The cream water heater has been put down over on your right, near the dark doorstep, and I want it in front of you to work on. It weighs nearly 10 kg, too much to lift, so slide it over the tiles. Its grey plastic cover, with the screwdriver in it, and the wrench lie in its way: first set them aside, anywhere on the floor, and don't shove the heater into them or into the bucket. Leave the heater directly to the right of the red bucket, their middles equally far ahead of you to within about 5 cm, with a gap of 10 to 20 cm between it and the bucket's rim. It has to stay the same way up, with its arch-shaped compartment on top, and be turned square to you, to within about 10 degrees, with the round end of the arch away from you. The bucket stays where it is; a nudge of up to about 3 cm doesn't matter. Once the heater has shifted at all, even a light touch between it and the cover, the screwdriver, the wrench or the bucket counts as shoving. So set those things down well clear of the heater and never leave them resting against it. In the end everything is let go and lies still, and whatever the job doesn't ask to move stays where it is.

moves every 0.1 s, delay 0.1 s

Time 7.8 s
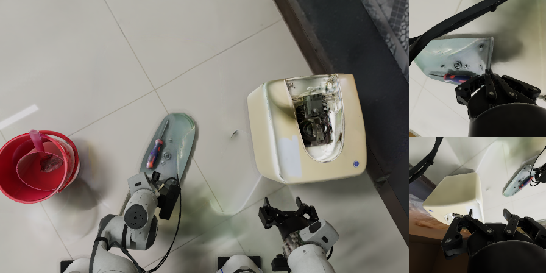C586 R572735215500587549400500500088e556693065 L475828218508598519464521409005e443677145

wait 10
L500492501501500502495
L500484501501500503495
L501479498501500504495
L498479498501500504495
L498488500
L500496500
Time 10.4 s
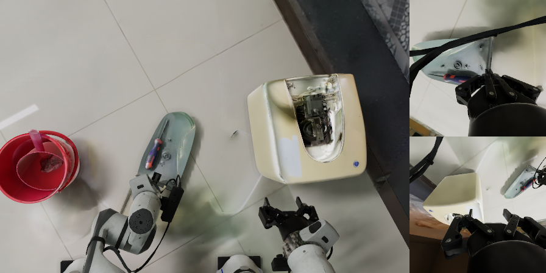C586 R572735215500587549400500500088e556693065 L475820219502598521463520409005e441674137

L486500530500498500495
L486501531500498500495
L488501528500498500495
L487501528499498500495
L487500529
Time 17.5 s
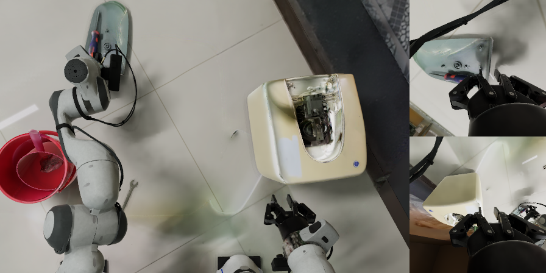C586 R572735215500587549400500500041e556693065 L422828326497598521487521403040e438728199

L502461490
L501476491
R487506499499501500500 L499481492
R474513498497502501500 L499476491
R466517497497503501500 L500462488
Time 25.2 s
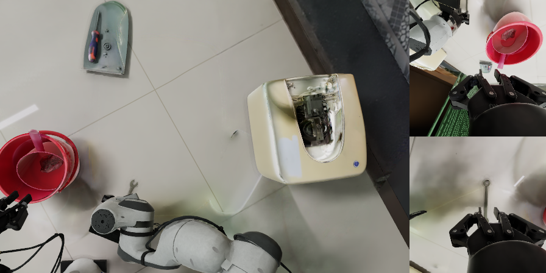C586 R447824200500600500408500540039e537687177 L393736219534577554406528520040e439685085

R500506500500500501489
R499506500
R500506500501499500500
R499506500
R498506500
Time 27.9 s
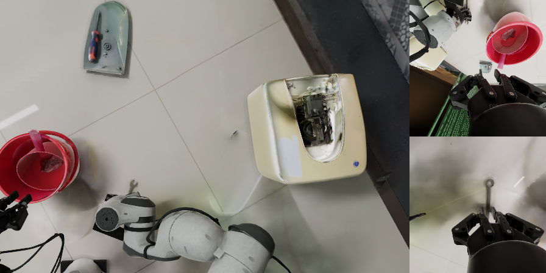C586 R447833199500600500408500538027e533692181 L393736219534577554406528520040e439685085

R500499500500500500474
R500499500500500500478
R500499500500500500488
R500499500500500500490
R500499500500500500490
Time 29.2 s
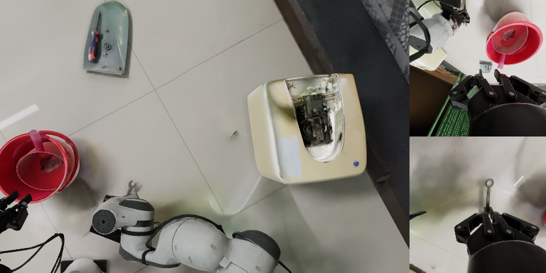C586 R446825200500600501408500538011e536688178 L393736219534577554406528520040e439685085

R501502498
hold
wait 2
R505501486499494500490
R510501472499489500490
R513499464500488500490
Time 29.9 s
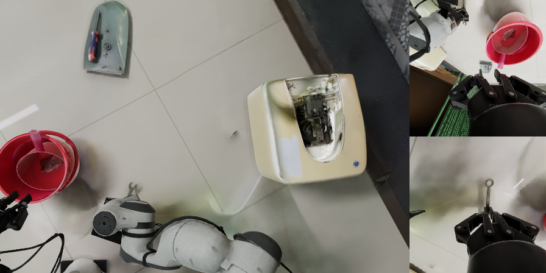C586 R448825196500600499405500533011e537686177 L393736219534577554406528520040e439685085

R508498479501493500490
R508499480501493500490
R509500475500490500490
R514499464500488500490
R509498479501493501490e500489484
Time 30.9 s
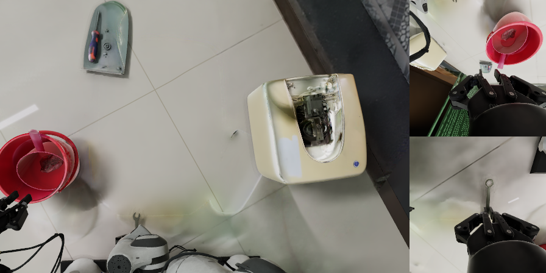C586 R458825167500600500400500497011e539677163 L393736219534577554406528520040e439685085

R510499475500490500490
R513499464500488500490
R508499479501493501490
R508500481500493500490
R509500475500490500490
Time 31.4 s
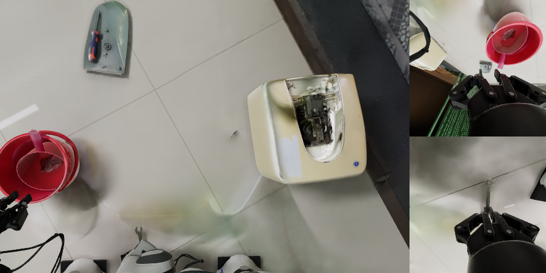C586 R463825154500600500402500480011e539674157 L393736219534577554406528520040e439685085

R513499465500488500490
R508499480501493500490
R507501485500494500490e498496487
R505503483499492500490e497498492
R508504478500492500490
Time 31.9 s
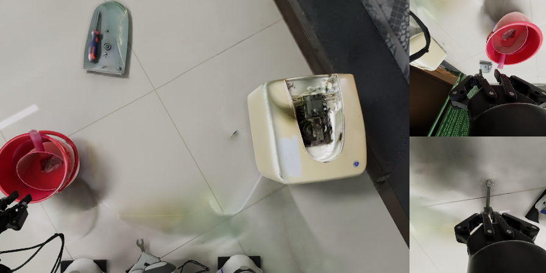C586 R467825142500600500407500464011e539672152 L393736219534577554406528520040e439685085

R505502487501495500490
R502506494
R501509497
R501510495
R500507497
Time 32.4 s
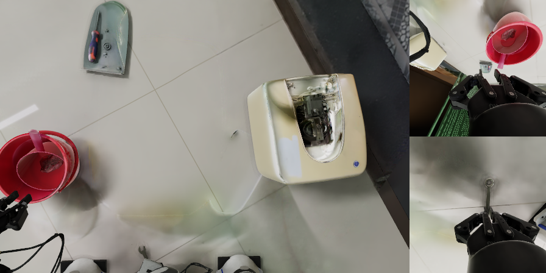C586 R470828136500600500409500458011e536672150 L393736219534577554406528520040e439685085

R499505499
R499505499
R499507500
R499508499
R499505500
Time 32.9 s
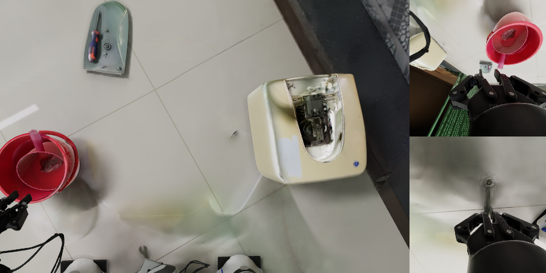C586 R470832136500600500409500458011e533674152 L393736219534577554406528520040e439685085

R499502500
hold
hold
hold
hold
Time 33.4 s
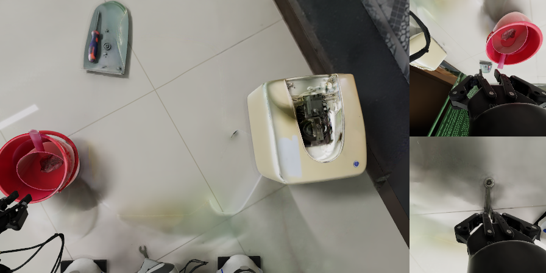C586 R470832135500600500409500458011e532675154 L393736219534577554406528520040e439685085

hold
hold
R500500501500499500540
R500500501500499500540
R500500500500500500540
R500500500500500500540
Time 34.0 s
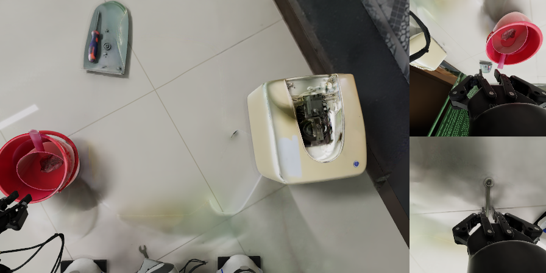C586 R470832136500600500409500458027e532675153 L393736219534577554406528520040e439685085

R500500500500500500540
R500500500500500500540
R500500500500500500535
R500500500500500500525
R500500500500500500516
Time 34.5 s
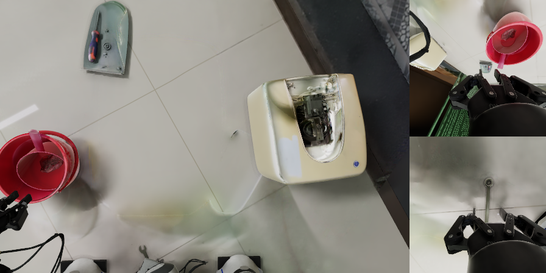C586 R470832136500600500409500458076e532675153 L393736219534577554406528520040e439685085

R500500500500500500506
hold
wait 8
R501477500
R501454501
R510439509e584486506
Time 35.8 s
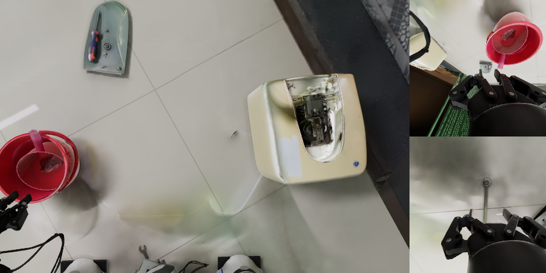C586 R468829135499600499409499458087e536674154 L393736219534577554406528520040e439685085

R518431513501499499500e606503538
R522421527500498500500e630517554
R516429532503498502500e615516540
R522425543505498503500e623525528
R529429550506498503500e623534516
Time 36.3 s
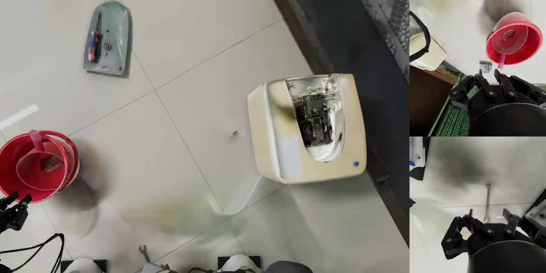C586 R474813137502600496410500456087e561676163 L393736219534577554406528520040e439685085

R536437549504497502500e613543508
R537451541502497501500e589544499
R530465527500497499500
R526465526501497499500
R528462529500497499500
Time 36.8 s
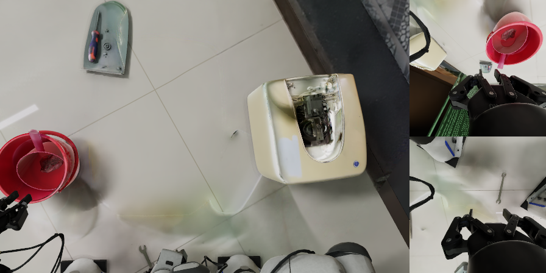C586 R489786158499600500413500451087e606694166 L393736219534577554406528520040e439685085

R531462530500497500500
R529463528500497499500
R528463527500497499500
R528463528500497499500
R529463529499497500500
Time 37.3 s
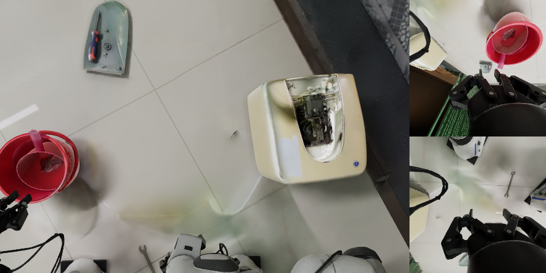C586 R503766174500600500415500447087e621707159 L393736219534577554406528520040e439685085

R530464528499497500500
R532466528500497499500
R534468527500497499500
R532474522500497500500
R529480518500497500500
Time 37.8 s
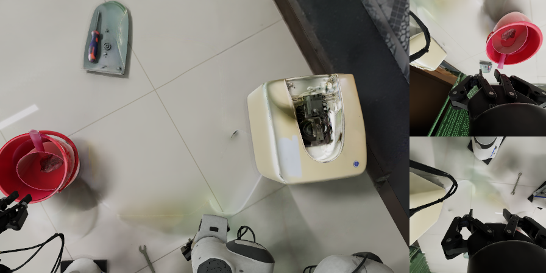C586 R519749189500600499418499442087e627712154 L393736219534577554406528520040e439685085

R526485516
R515490510
R518491510500498500500
R524491511500497500500
R533487516500498500500e507505485
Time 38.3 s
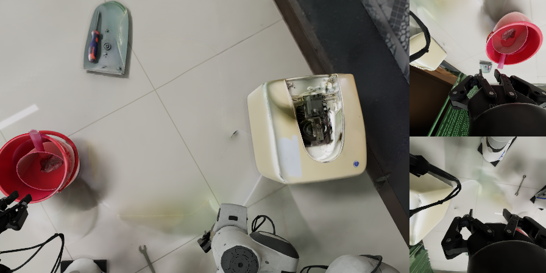C586 R530742197500600500421499439087e630715151 L393736219534577554406528520040e439685085

R521491509e504499487
R519495508501498499500
R524494510
R535492514500498500500
R523495508
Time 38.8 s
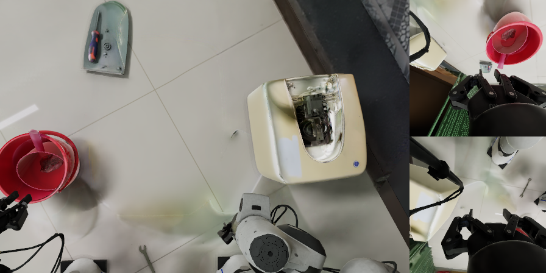C586 R543738203500600500422500437087e632718145 L393736219534577554406528520040e439685085

R520499506e502498484
R525499509500498499500e502497481
R537497512
R524498507500499500500
R519501505500498499500
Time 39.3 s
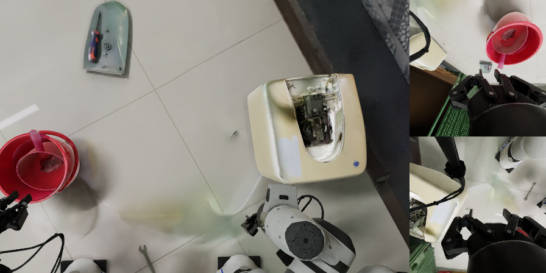C586 R558736208499600499424499435087e635720137 L393736219534577554406528520040e439685085

R524502508500497499500e502501486
R536501509e503502477
R526501504
R521502504501498499500
R524503508
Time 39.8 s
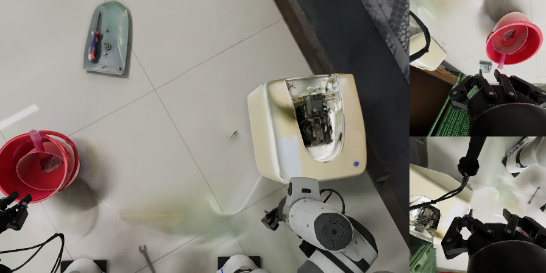C586 R571737212500600500426499433087e636721130 L393736219534577554406528520040e439685085

R535503509500498500500e500501483
R524501504e498494480
R522500504
R525501506500498499500
R535503510
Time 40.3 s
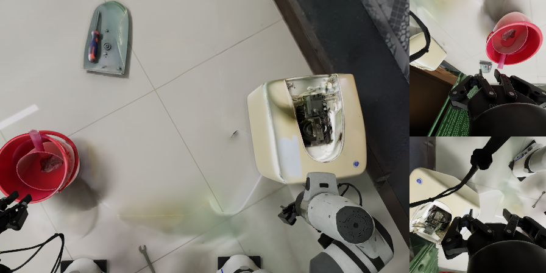C586 R584738215500600500428500431087e636721125 L393736219534577554406528520040e439685085

R523502505e498497488
R521501504500498500500e496490484
R527501505500497498500
R537503508
R522502506
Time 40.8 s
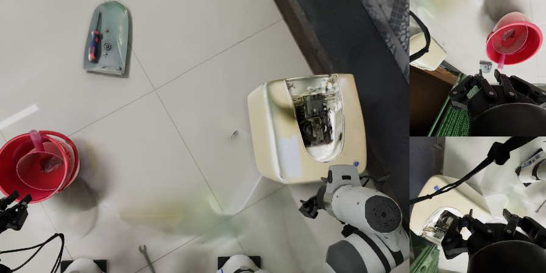C586 R599740219500600500430500429087e635720120 L393736219534577554406528520040e439685085

R519501505500498500500e498495495
R526500506e496491492
R538502508500498500500
R523502505
R519501507
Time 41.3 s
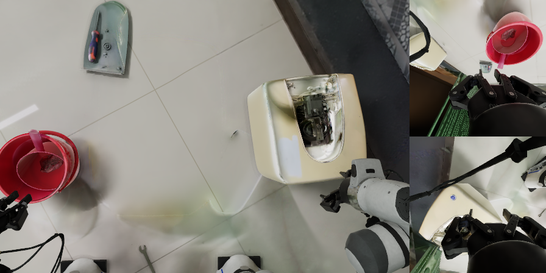C586 R613741223499600500432499427087e635720118 L393736219534577554406528520040e439685085

R526501507500498499500
R537501508e498494499
R523501505e497494497
R521500505500499499500
R526501506500498499500
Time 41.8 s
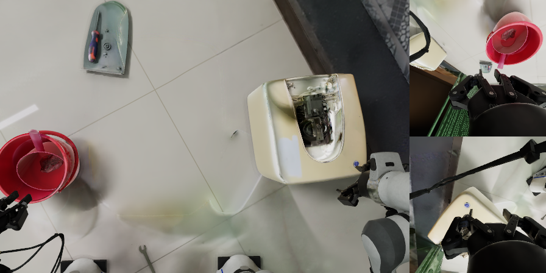C586 R626742227500600500434499425087e635720119 L393736219534577554406528520040e439685085

R534502508500498500500
R522501507
R515499506500498500500
R516500504
R518500503e497493501
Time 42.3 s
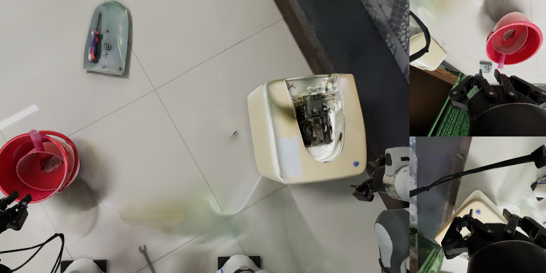C586 R638743230500600500436500423087e635720121 L393736219534577554406528520040e439685085

R513500503e497492500
R509498503
R508499501
R508500501500499500500
R507500502
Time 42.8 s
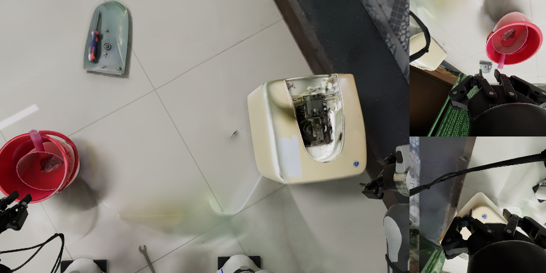C586 R644744231499600500436499423087e635718122 L393736219534577554406528520040e439685085

R506499503
R507499503
R505499501
R502498500
hold
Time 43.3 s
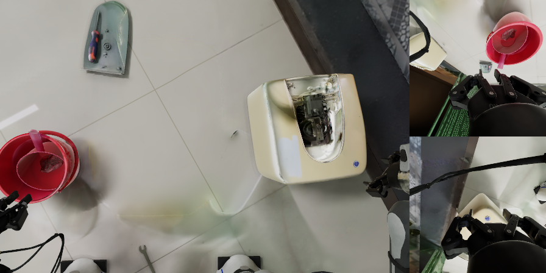C586 R647744232499600500436500423087e635718123 L393736219534577554406528520040e439685085

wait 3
R499507500
R499517499500499500500
R499523500
R500523500
R500521500
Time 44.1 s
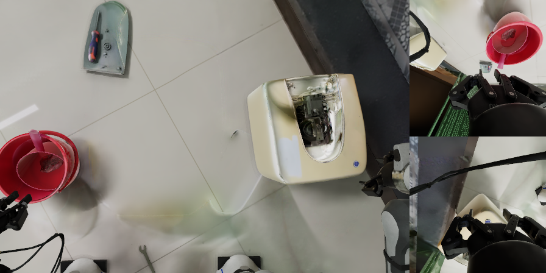C586 R646750232499600499437499422087e636721122 L393736219534577554406528520040e439685085

R500522500
R500523500e500504490
R500521500e499502490
R497514500
R493510501
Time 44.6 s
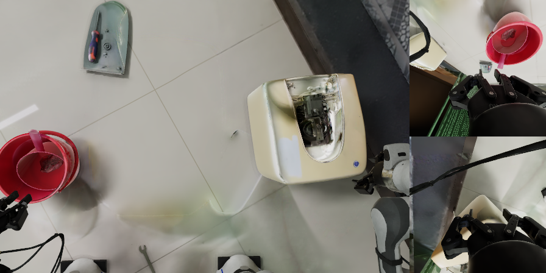C586 R647761232500600500437500422087e636724118 L393736219534577554406528520040e439685085

R492506503
R492505503
R492503501
R491501500e498496496
R487500500e498495496
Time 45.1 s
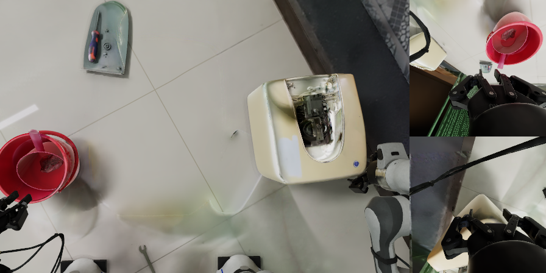C586 R644763232501600500437500422087e636724118 L393736219534577554406528520040e439685085

R484498499
R480499498
R477500497500500502500
R476501497500501503500
R476502498501501503500
